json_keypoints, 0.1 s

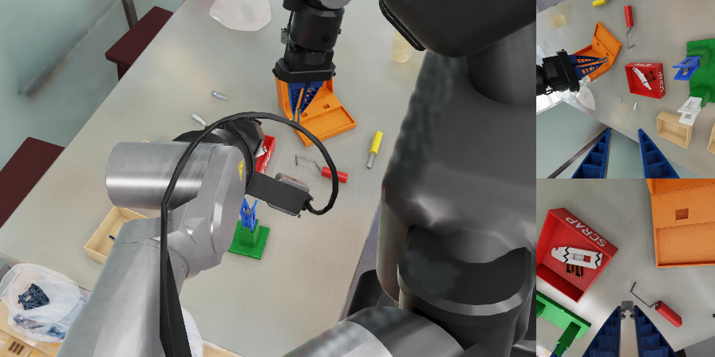R 307 -290 131, 7 26 -96, -74 -64 -23, 12. L 297 -4 324, 7 -68 -73, 13 73 -67, 25. Camera 85 414 937, 22 -53 -82, -92 -38 0
{"right": {"points": [298.7, -321.3, 246.8, 319.0, -279.7, 134.9, 295.4, -300.1, 127.6]}, "left": {"points": [289.1, 77.3, 411.6, 300.0, 12.7, 308.5, 294.1, -20.5, 338.5]}}

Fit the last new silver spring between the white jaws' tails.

{"right": {"points": [305.2, -318.5, 260.7, 317.4, -264.4, 153.8, 302.2, -276.0, 148.0]}, "left": {"points": [288.7, 99.0, 421.6, 299.0, 18.5, 330.3, 291.3, -9.5, 365.6]}}
